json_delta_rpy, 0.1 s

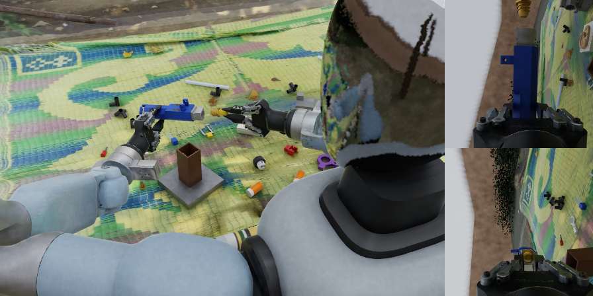R 557 -10 256, 74 65 -19, -17 -9 -98, 15. L 649 139 224, 81 -58 -3, -11 -11 -99, 36. Camera -243 272 883, 71 -24 -66, -32 -95 0

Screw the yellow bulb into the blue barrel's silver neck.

{"right": {"position": {"x": 1.1, "y": 2.8, "z": -1.1}, "rotation": {"roll": -0.6, "pitch": -0.4, "yaw": 0.3}, "grip": 0.00}, "left": {"position": {"x": 0.4, "y": -0.9, "z": 0.2}, "rotation": {"roll": -0.4, "pitch": 0.3, "yaw": 0.1}, "grip": 0.00}}
